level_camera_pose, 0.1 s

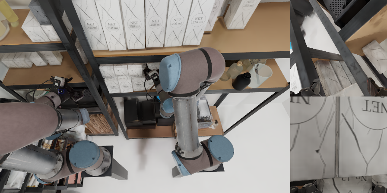R 33 720 647, -28 0 96, -96 0 -28, 78. L -397 752 524, 31 48 82, -72 -45 53, 87. Camera 876, -1 86 50, 100 2 0
R508680412472500596404500472078 L401688381531548582428455553087

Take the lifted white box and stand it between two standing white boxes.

R511676396488506599401499488060 L427682369557538573460435565088
